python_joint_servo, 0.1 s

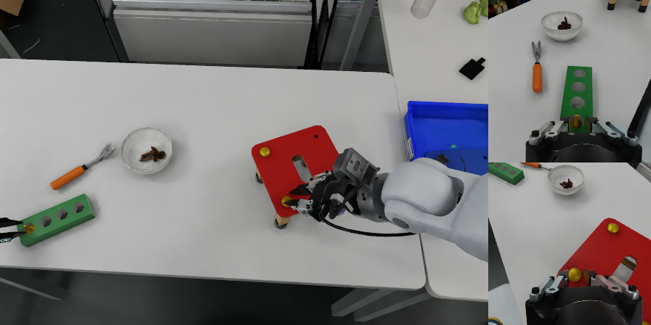R joints 64 49 -116 112 96 -20 -10, 469 -55 159, 25 52 -82, 90 -43 1, 24. L joints 61 3 7 -71 -58 -15 59, 397 525 53, 40 -58 -71, -82 -57 0, 25. Camera 167 14 896, 45 3 -89, 7 -100 0
right.servo_j([1.120, 0.855, -2.033, 1.948, 1.671, -0.352, -0.179])
right.gripper.move(0.024)
left.servo_j([1.069, 0.055, 0.116, -1.232, -1.016, -0.256, 1.025])
left.gripper.move(0.025)

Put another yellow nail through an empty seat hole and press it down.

right.servo_j([1.121, 0.855, -2.030, 1.940, 1.673, -0.352, -0.195])
right.gripper.move(0.003)
left.servo_j([1.061, 0.018, 0.098, -1.224, -0.982, -0.242, 1.018])
left.gripper.move(0.000)
